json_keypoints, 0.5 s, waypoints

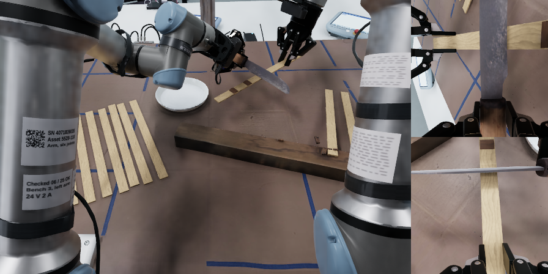R 653 -239 126, -27 33 -91, 78 62 0, 23. L 645 -100 133, 44 -63 -64, -40 50 -76, 30. Camera -149 -14 601, 70 3 -71, 2 -100 -3
{"right": {"points": [684.4, -278.9, 234.2, 635.5, -252.6, 125.6, 669.7, -225.6, 125.5]}, "left": {"points": [591.9, -24.7, 209.8, 634.8, -87.3, 113.7, 654.6, -112.3, 151.6]}}

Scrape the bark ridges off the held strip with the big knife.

{"right": {"points": [684.7, -279.1, 234.2, 644.9, -245.6, 125.6, 660.6, -233.1, 125.6]}, "left": {"points": [540.1, 34.1, 199.7, 589.8, -35.5, 114.9, 597.8, -45.7, 130.3]}}
